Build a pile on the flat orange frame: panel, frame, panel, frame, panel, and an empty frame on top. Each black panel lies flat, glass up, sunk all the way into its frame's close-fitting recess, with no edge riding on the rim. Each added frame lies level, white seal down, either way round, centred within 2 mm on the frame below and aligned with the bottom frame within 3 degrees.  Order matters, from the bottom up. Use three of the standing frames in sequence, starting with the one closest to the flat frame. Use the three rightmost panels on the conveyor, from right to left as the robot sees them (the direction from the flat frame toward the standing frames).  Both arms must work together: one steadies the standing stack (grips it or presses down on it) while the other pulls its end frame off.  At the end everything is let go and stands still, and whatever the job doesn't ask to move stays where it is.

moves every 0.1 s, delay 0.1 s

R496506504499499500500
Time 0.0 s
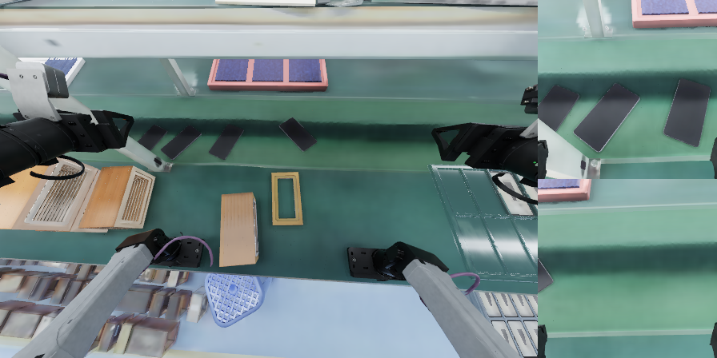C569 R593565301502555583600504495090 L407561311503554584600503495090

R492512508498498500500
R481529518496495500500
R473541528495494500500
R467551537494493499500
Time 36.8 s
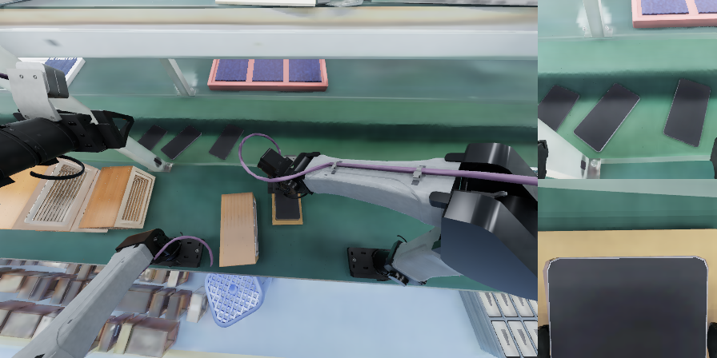C569 R509635296499596527600501500084 L407561311503554584600503495090

R500499500501500500507
R500499500501500500506
hold
hold
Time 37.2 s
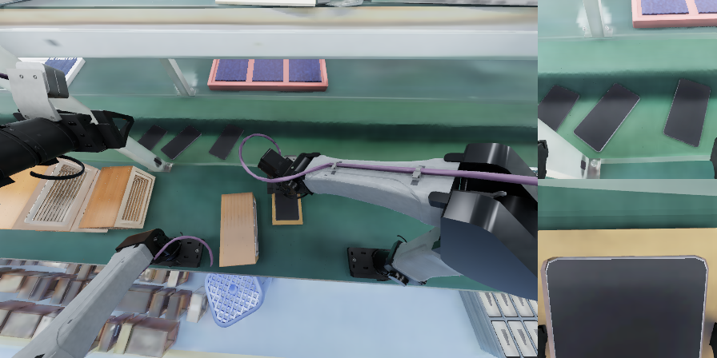C569 R509635296499596527600501500089 L407561311503554584600503495090

hold
R500497501
R500497500
R500492500
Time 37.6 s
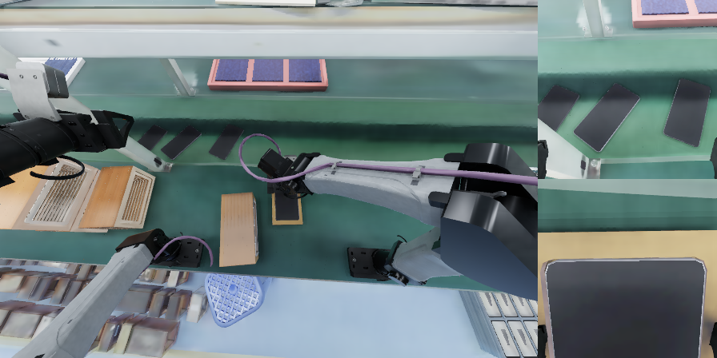C569 R509635296499596528600501500089 L407561311503554584600503495090

R500488500
R500472496499500500500
R500458493
R499447480493500500500
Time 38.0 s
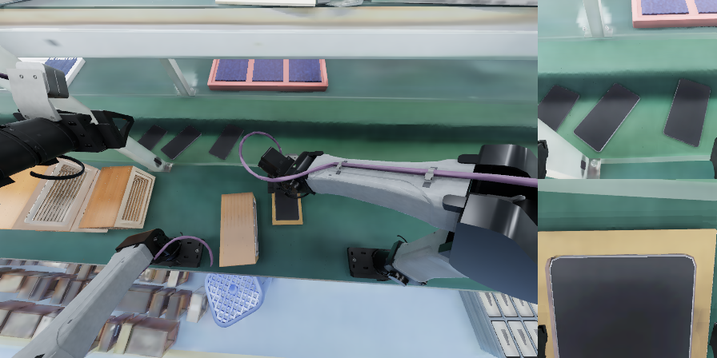C569 R510631296499596528600501500089 L407561311503554584600503495090

R499442467488500500500
R501452457484500499500
R504464454482500498500
R507478461484500497500
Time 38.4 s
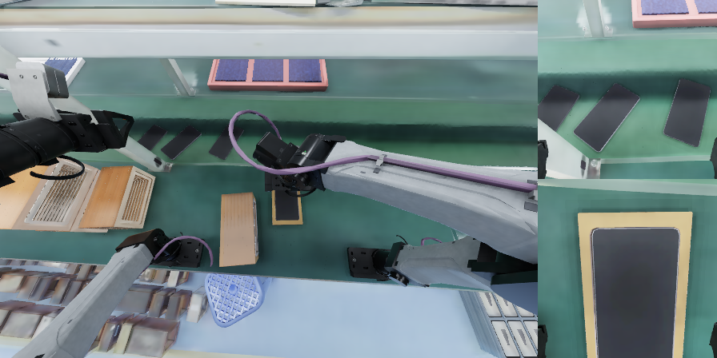C569 R508614290496597524600504501089 L407561311503554584600503495090

R507485470487501497500
R504491480490501498500
R501493486493501500500
R498495490495500501500
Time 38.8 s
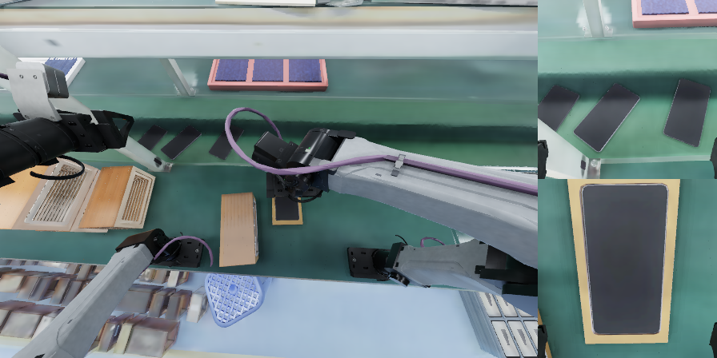C569 R510610284499599515600501500089 L407561311503554584600503495090

R497495492496500501500
R497495493497500501500
R496495494497500501500
R496496495
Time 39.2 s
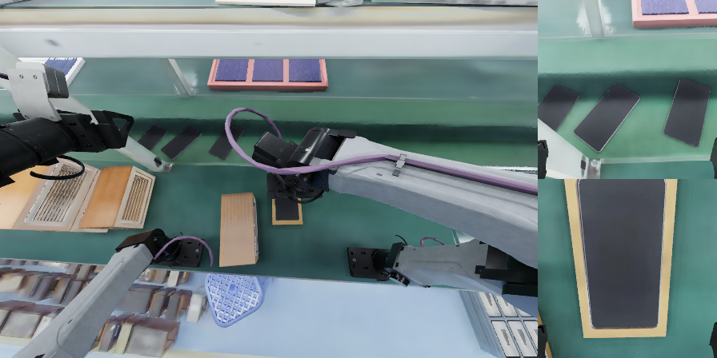C569 R510609283500599513600500500089 L407561311503554584600503495090

R497497497
R499500498
hold
hold
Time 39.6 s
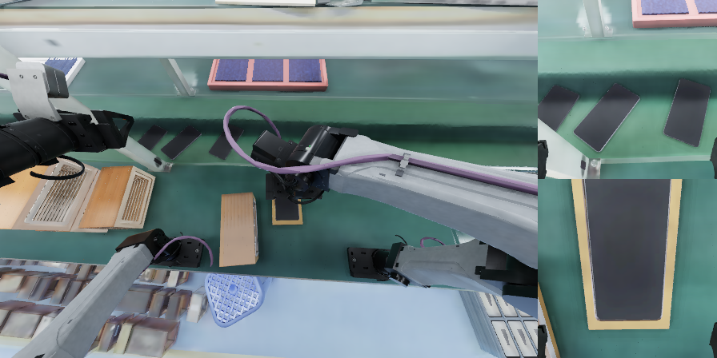C569 R509608282499599511600501500089 L407561311503554584600503495090

hold
hold
R500500497501496501460 L506504496497501498460
R499500494502493502460 L513507491493501495460
R498498484505483506470 L529517479484503488466
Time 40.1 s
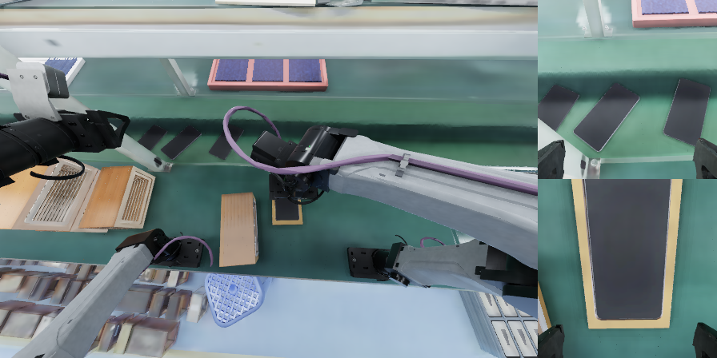C569 R509608281498599511600501500060 L408562311503555584600502495061

R498496476508475508490 L542524468476504483485
R495494471511467511495 L553530458469504478492
R490493472513462513500 L558537450464503476500
R487495472513460514500 L559541446460499483500
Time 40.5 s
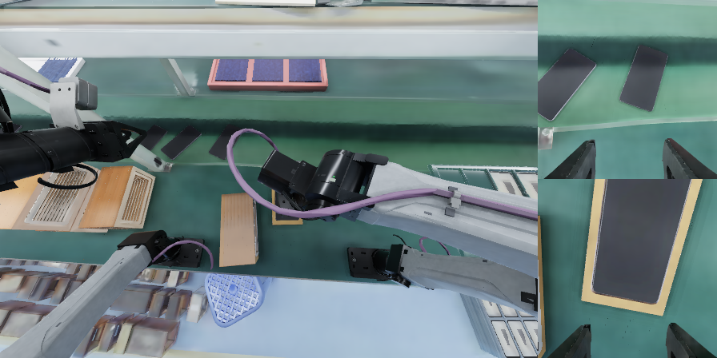C569 R510606272488598516597508524041 L423568304520569570598485486037

R486496472514459514500 L559541444458496491500
R484497473514459515500 L556540445459493498500
R483498473514458515500 L549538448460489503500
R481500472514458515500 L544537451467485512500
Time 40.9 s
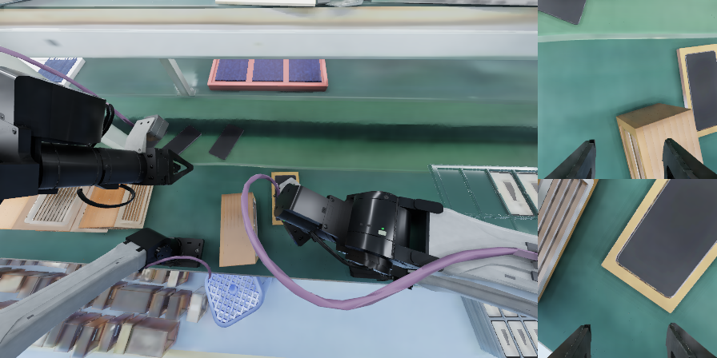C569 R509605261469594518578514561041 L447581287534588534594469486037

R479501469514457516500 L544534453474484519500
R477505466514457517500 L544532456480484524500
R476507464514457517500 L542531461484483526500
R474509464515458518500 L526525474490484520500
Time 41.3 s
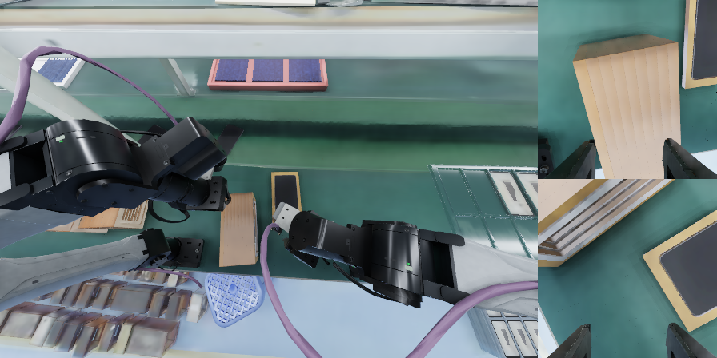C569 R506607250453587512545513588041 L467594270516599505599484495037

R472509465515458519500 L512520484495486515500
R471509471513464518500 L497511493499489509500
R470508476510469517500 L494506499501493506500
R470508485507479514500 L493504500501496505500
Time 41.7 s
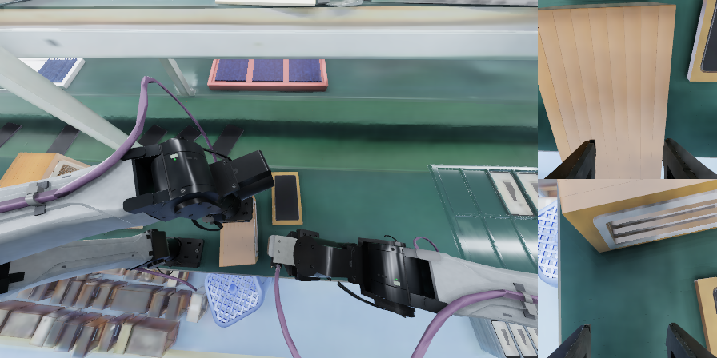C569 R502612239441581500508506600041 L474600265504600499600496505037

R474511490505487510500 L491504500501497505500
R480508495503493508500 L490504499500498506500
R484505497502495506500 L490504499500499506500
R489503499501497505500 L489504499500499506500
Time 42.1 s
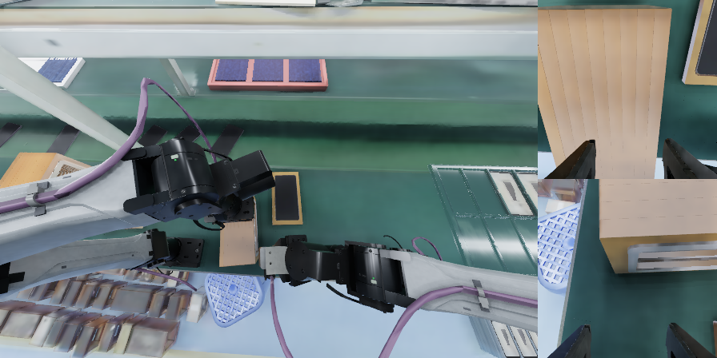C569 R496615237436577496495502600041 L475600265505600499600495507037

R492503499501497504500 L489504499500499506500
R494501499500498504500 L490504498500499506500
R495502498500498504500 L490504498499500506500
R496502498500498503500 L492503498499500504500
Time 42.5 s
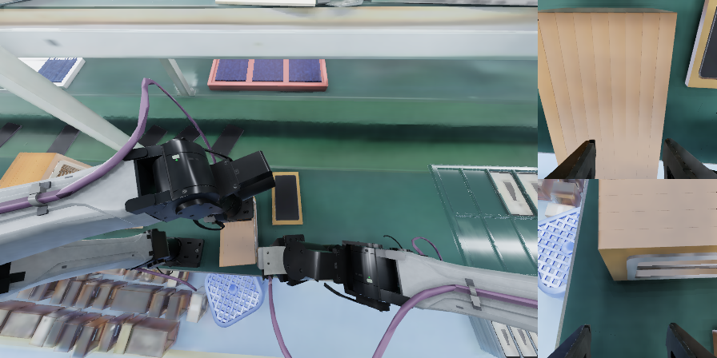C569 R495615237435576496495501600041 L474601265503600500600497508037

R496503498500498503500 L494502498
R497503499 L497501499
R498502499
hold
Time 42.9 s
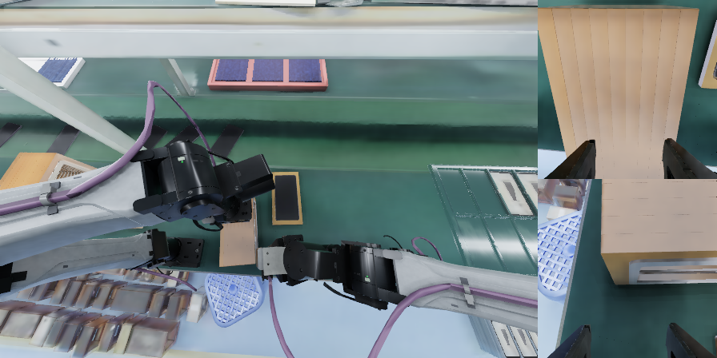C569 R494616236434575495493501600041 L472602265499600499600501508037

hold
hold
hold
hold
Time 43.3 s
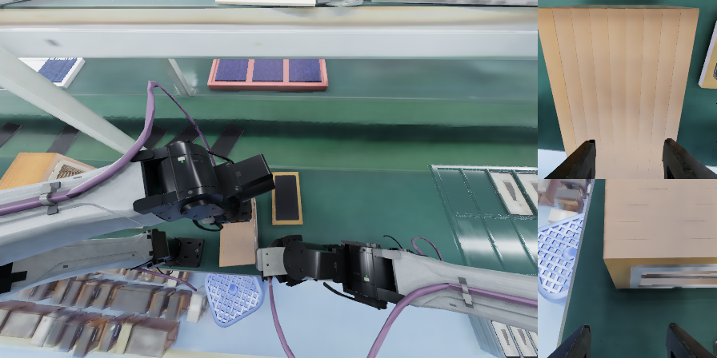C569 R494616236433574494492501600041 L472602265499600499600501508037

R501502501
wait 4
R494506499 L502502500500500500464
R489512498 L504506500500501500464
R484516497 L507510500500501500486
R481513497 L509513500
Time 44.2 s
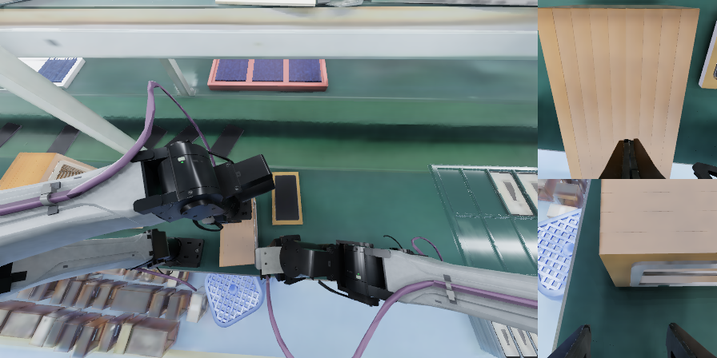C569 R493620236435576494492501600041 L472602265499600499600501508000

R480508498501500503500 L511516500
R480505500501501504500 L512518500500501500500
R480501501501502505500 L510518500
R480498501501502505500 L509516501
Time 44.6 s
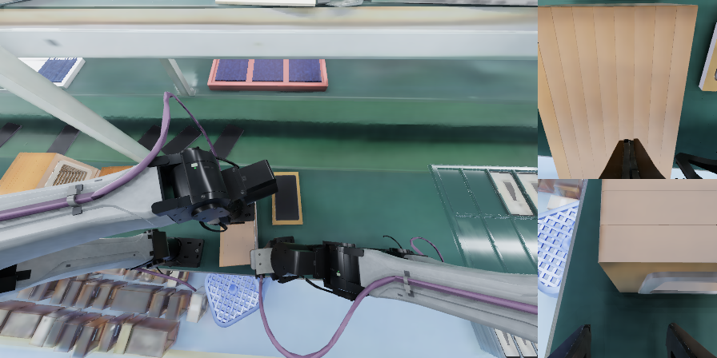C569 R490627235437577493490502600041 L473606264499600499600501507000

R481494502501502505500 L507514501
R482492502501502505500 L506513501
R484490503501503505500 L505512501
R486490502501503504500 L505510500
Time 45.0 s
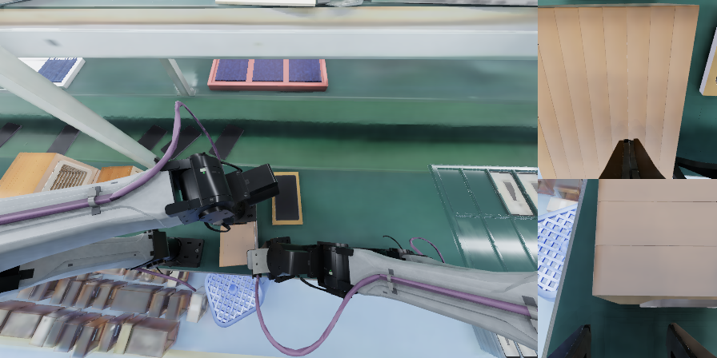C569 R488628234436576492490502599041 L474609265500600500600500506000

R487491502501502503500 L505508500
R488491502501502503500 L504507500
R489492502501502503500 L503507500
R491492503501502503500 L503506500
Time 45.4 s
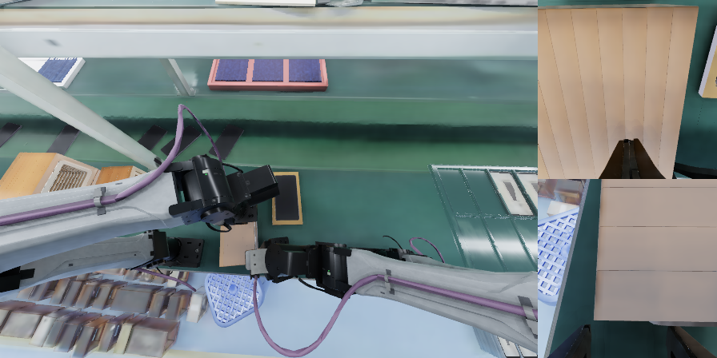C569 R487628234435576492490502599041 L475610265500600500600500506000

R491493503501502503500 L503506500
R491493502501502502500 L503505500
R492493502501502502500 L502502500
R494495501
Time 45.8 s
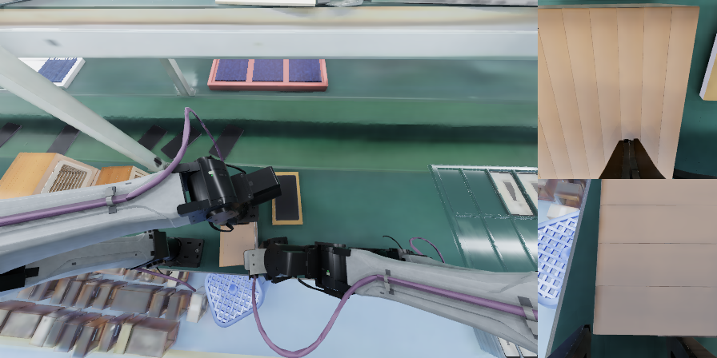C569 R485627234434575493490501600041 L475611265499600499600501507000

R499499501
hold
hold
hold
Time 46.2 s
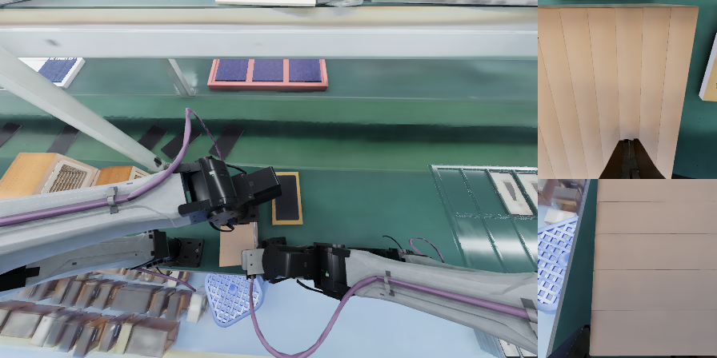C569 R484626235433574494492501600041 L475611265499600499600501507000

hold
R501500500500500500460 L500500500
R501500500500500500460
R501500499500500500479 L500501500
R501501499500500500479 L500502500
